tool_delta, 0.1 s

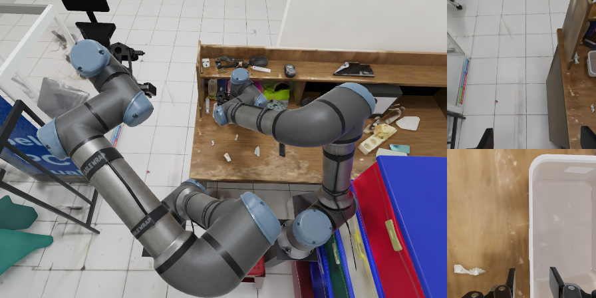R 81 969 777, 0 100 10, 7 -10 99, 39. L -281 593 570, -2 87 50, 100 3 -1, 87. Camera 1034, 2 86 52, 100 -2 0

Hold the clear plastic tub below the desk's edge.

R498500506500500500489
